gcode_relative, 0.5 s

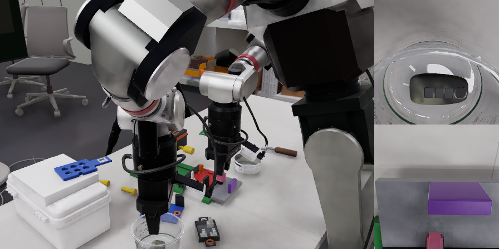R 167 21 73, 0 1 -100, -8 100 1, 25. L 142 323 98, 0 0 -100, -53 85 0, 65. Camera -308 795 590, 56 -73 -39, -79 -61 0

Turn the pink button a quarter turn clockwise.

T1 G91 G1 X-0.1 Y-0.4 Z-7.3 A0.0 B0.0 C0.0 S24.2
T2 G91 G1 X0.0 Y0.0 Z0.0 A0.0 B0.0 C0.0 S64.5
